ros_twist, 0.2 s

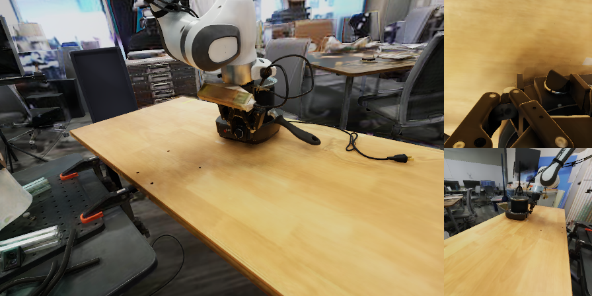R 579 -83 54, 13 16 -98, -27 96 12, 55. Camera 148 -569 337, 53 72 -45, 78 -62 -9

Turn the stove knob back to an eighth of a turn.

twist: {linear: {x: -0.008, y: 0.020, z: 0.006}, angular: {x: -0.77, y: -0.20, z: 0.01}}
gripper: {position: 0.055}
